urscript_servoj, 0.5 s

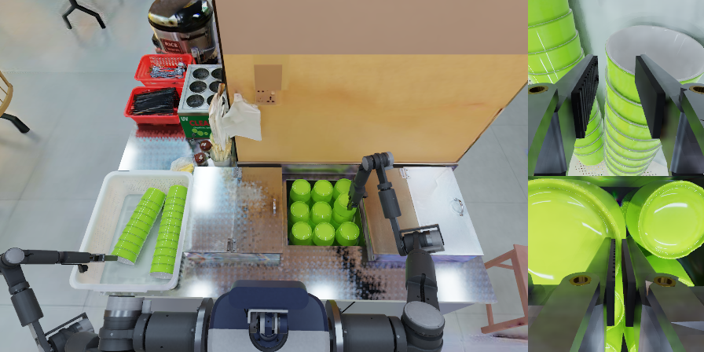R joints -37 68 66 -70 35 116 104, 572 -372 96, -4 -2 -100, -100 0 4, 4. L joints 77 40 -119 -75 105 -111 21, 304 647 144, 25 -53 -81, 14 84 -52, 27. Camera -91 -2 1390, 54 2 -84, 1 -100 -1
servoj([-0.6534, 1.1857, 1.1598, -1.2274, 0.6113, 2.0325, 1.8122]) # right
rq_move(240) # right
servoj([1.3519, 0.7042, -2.0714, -1.3151, 1.8323, -1.9421, 0.3686]) # left
rq_move(164) # left

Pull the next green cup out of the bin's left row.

servoj([-0.6877, 1.1871, 1.1493, -1.2197, 0.5984, 1.9848, 1.8111]) # right
rq_move(255) # right
servoj([1.4682, 0.8578, -2.1262, -1.4097, 1.8898, -1.8610, 0.3755]) # left
rq_move(160) # left
